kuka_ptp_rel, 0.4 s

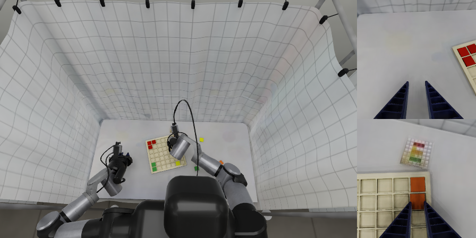R joints -56 -8 50 -65 -22 68 -45, 470 36 19, 46 13 -88, 26 -96 0, 22. L joints 7 66 -24 -122 7 43 28, 369 340 72, 70 0 -71, 0 -100 -1, 30. Camera 58 14 1244, 42 1 -91, 2 -100 0

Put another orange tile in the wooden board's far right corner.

R: PTP_REL {A1 0.01, A2 -0.05, A3 0.14, A4 -0.10, A5 -0.10, A6 0.00, A7 0.16}
R: GRIP(34.9)
L: GRIP(29.4)
